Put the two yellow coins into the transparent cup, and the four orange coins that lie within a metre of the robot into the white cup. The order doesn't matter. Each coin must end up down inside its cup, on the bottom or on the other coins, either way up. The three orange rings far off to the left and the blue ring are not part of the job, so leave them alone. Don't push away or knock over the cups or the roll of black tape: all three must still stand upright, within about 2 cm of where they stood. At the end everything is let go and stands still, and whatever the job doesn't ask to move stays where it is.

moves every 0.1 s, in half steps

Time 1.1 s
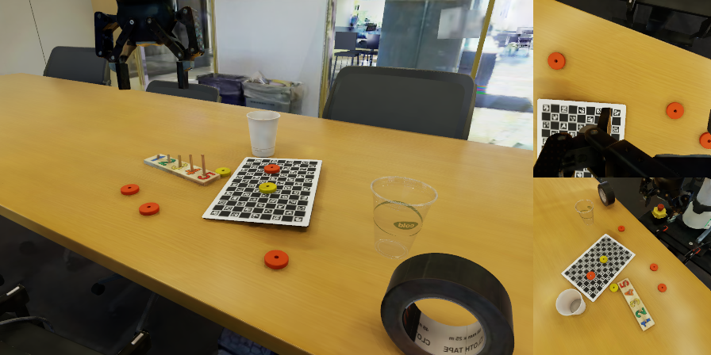C526 R460528377502598483402505517088e414427282

R492526510502502501500
R482554521506502500500
R478566526506504500500
R471580530506506502500
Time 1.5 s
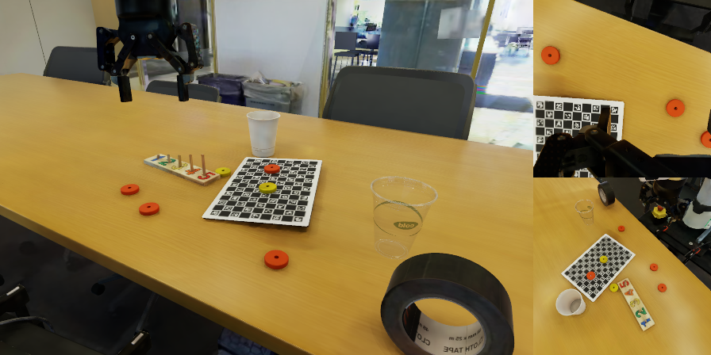C526 R459534379503599485402505517088e415427284

R467584533508508503500
R464586536508508503500
R464588536510508501500
R464590538510508501500
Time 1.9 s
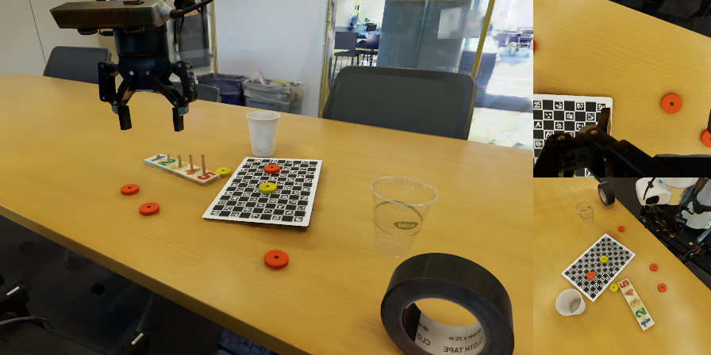C526 R455547384502599489402504519088e417427290

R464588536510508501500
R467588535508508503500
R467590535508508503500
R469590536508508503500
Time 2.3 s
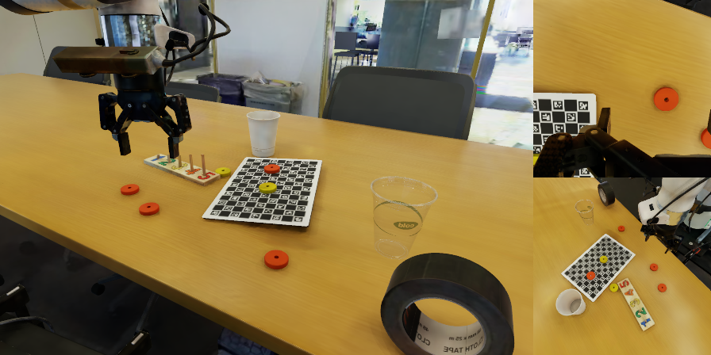C526 R450560389501600493402503521088e419428299

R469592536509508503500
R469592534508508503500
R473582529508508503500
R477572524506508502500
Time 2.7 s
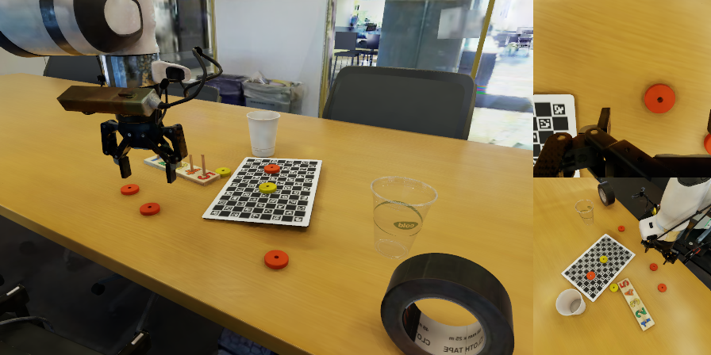C526 R447573393501600497403501524088e423430309

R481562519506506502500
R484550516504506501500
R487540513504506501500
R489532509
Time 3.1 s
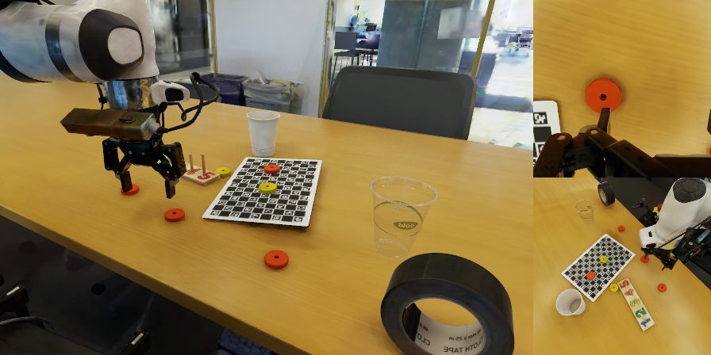C526 R446581394500600499403501525088e425432316

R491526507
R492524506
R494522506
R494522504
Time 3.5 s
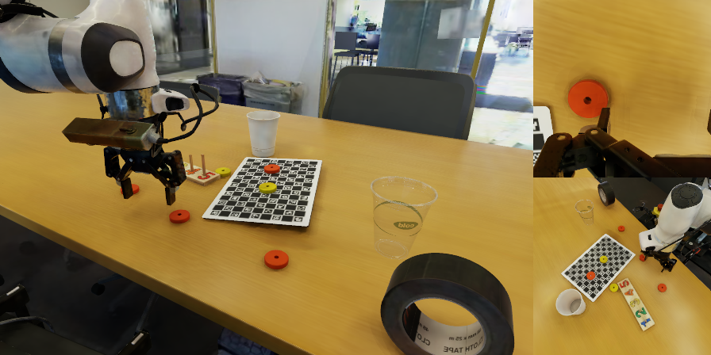C526 R445584395500600500403500526088e426433319

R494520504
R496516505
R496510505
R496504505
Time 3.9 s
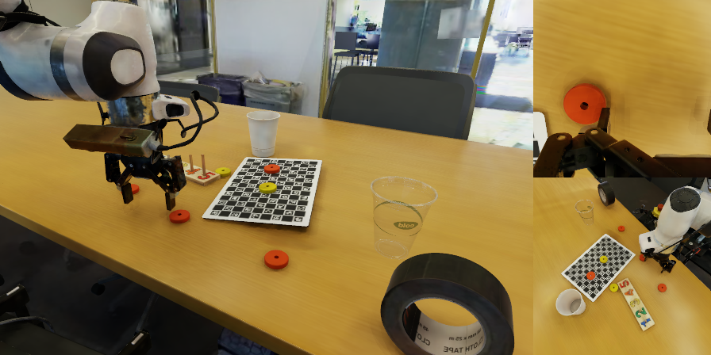C526 R445587394500600500403500526088e426434321

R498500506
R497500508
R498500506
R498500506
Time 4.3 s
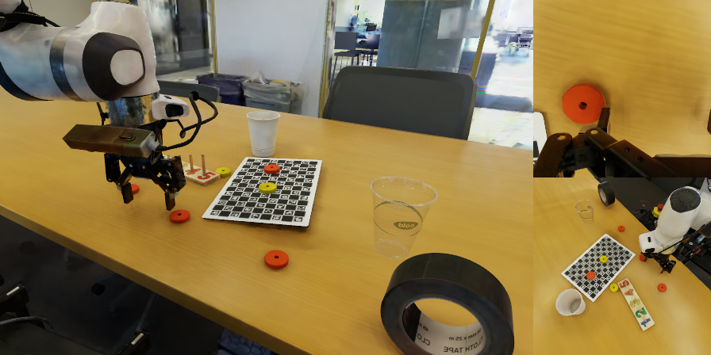C526 R445587395500600500404500527088e426434321

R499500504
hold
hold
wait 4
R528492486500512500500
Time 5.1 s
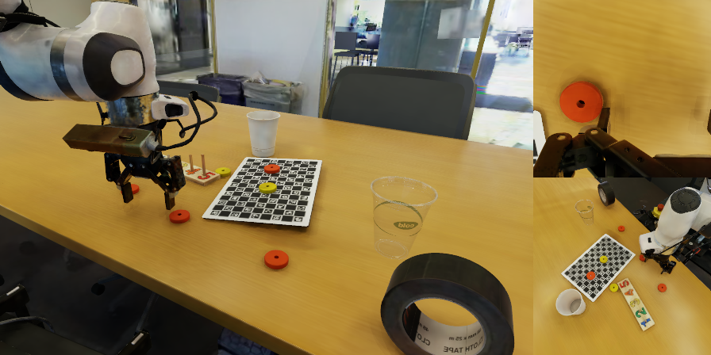C526 R445587395500600500404500527088e427434321

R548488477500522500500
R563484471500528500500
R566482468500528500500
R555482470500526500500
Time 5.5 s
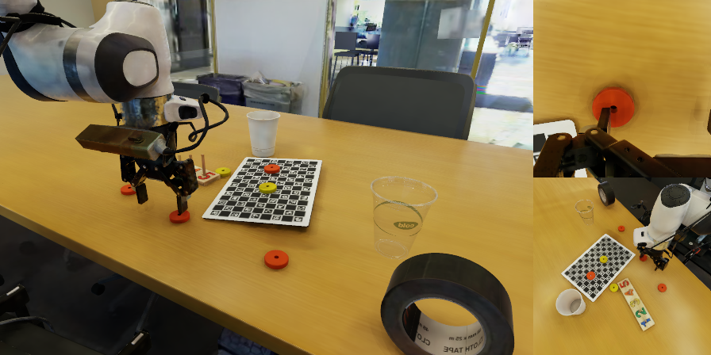C526 R453587393501600500408501538088e428434320

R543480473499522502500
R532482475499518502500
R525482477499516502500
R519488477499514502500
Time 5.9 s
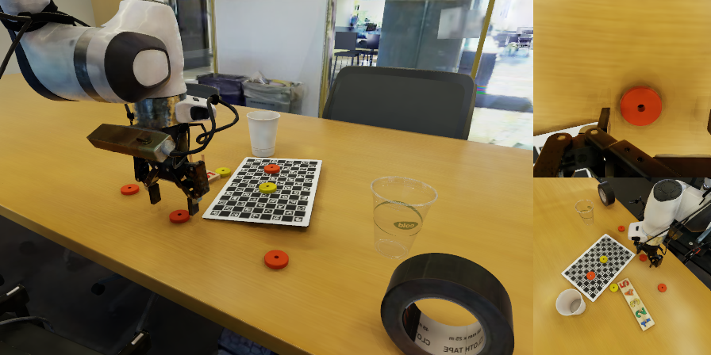C526 R458586391501600500411501546088e429434320

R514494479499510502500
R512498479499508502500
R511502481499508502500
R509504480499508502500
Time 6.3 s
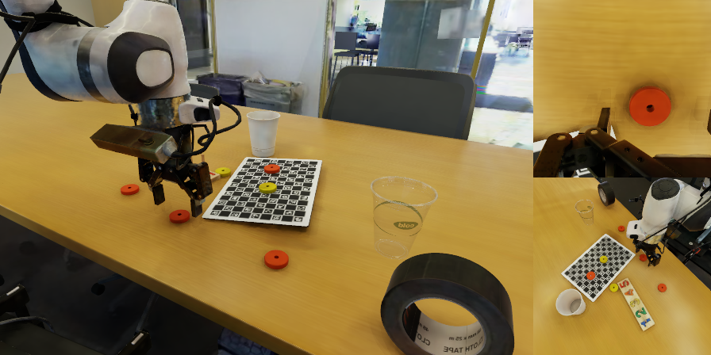C526 R460586390501600500413501549088e430434319

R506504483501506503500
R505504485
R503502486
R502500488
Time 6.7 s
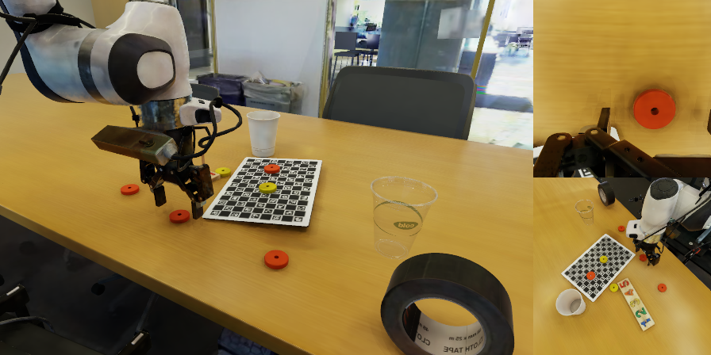C526 R460587390501600500413501550088e430434320

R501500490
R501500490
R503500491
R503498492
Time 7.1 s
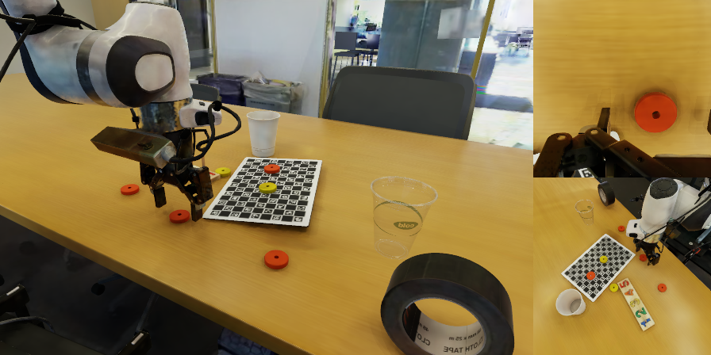C526 R460587389500600500414500552088e430434319

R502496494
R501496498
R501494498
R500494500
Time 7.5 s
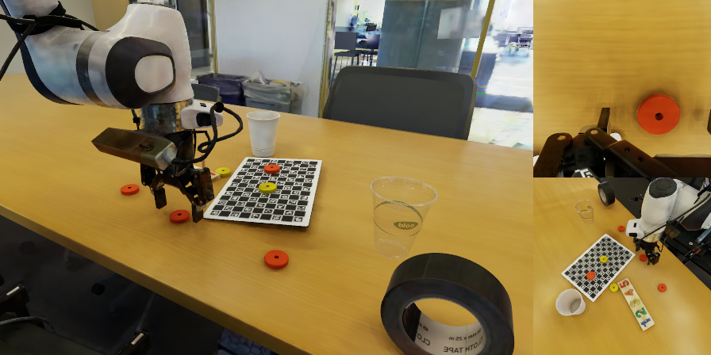C526 R460588388500600500414500551088e430434319

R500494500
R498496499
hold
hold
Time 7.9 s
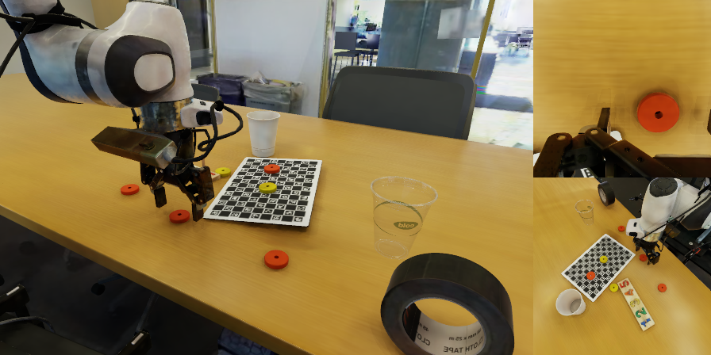C526 R461587388500600501414500551088e430434319

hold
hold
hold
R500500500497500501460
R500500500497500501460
